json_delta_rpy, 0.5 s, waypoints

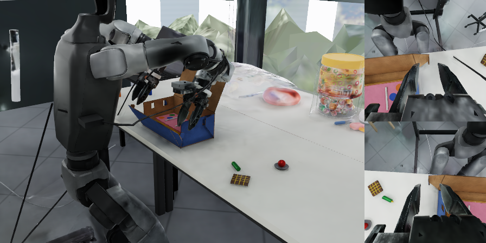R 190 -167 88, -56 -10 -82, -10 99 -6, 38. L 188 116 84, -57 11 -82, 12 99 5, 37. Camera -351 -951 479, 52 77 -37, 83 -56 -1

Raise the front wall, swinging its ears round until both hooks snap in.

{"right": {"position": {"x": -14.3, "y": 19.9, "z": 2.4}, "rotation": {"roll": 0.5, "pitch": -25.3, "yaw": -34.6}, "grip": 0.75}, "left": {"position": {"x": -12.7, "y": -17.7, "z": 26.7}, "rotation": {"roll": -0.2, "pitch": -20.7, "yaw": 29.1}, "grip": 0.76}}
